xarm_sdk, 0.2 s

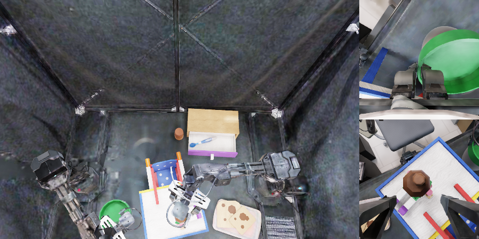R -145 -35 307, -41 22 -89, 47 88 0, 64. L -220 220 132, 25 -22 -94, 71 70 2, 5. Camera -231 -23 1260, 43 1 -90, 2 -100 0
right.set_servo_cartesian([-144.7, -34.9, 307.0, -179.8, -27.6, 151.9])
right.set_gripper_position(829)
left.set_servo_cartesian([-220.4, 219.6, 132.2, 178.6, 19.5, 134.2])
left.set_gripper_position(62)

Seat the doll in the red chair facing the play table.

right.set_servo_cartesian([-149.6, -38.8, 305.9, -178.8, -27.5, 152.8])
right.set_gripper_position(840)
left.set_servo_cartesian([-217.3, 219.2, 128.9, 177.6, 19.8, 134.2])
left.set_gripper_position(0)
